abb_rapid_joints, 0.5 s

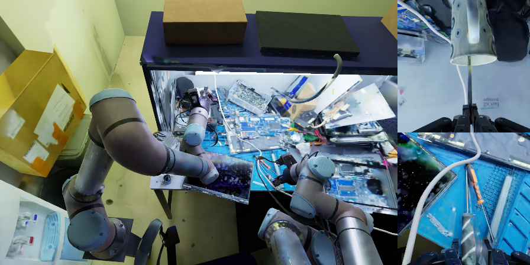R joints 66 -123 157 -133 -79 127, 285 -314 65, 21 12 -97, 51 -86 0, 35. L joints 34 -55 113 -220 -41 -8, 640 40 236, 98 -9 -18, 11 99 7, 6. Camera -85 32 992, 54 3 -84, 8 -100 2
T_ROB_R: MoveAbsJ [66.3,-123.1,157.0,-132.6,-78.7,127.3], vmax, fine, tool0;
T_ROB_R: g_MoveTo 34.8;
T_ROB_L: MoveAbsJ [33.9,-55.3,112.8,-220.4,-40.6,-8.4], vmax, fine, tool0;
T_ROB_L: g_MoveTo 5.7;

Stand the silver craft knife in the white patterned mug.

T_ROB_R: g_MoveTo 34.6;
T_ROB_L: MoveAbsJ [36.1,-55.2,110.9,-209.9,-44.1,-14.4], vmax, fine, tool0;
T_ROB_L: g_MoveTo 0.0;
